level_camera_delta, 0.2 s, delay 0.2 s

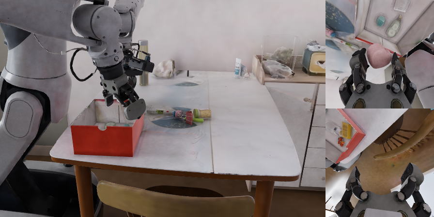R -101 309 782, 19 97 18, 69 0 -73, 119. L -156 359 1164, 0 100 0, -92 0 -39, 66. Camera 512, 0 36 93, 100 0 0

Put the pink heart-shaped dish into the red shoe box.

R500500500500500500501 L471518452500513500459
